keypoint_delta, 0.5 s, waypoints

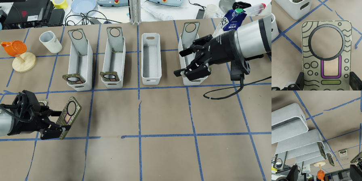R 117 407 277, -70 70 16, -34 -13 -93, 87. L -297 543 129, 49 85 21, 66 -20 -72, 76. Camera 693, -4 91 42, 100 5 0

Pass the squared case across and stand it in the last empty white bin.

R480500501443462479503482456 L657474593512469493611442462
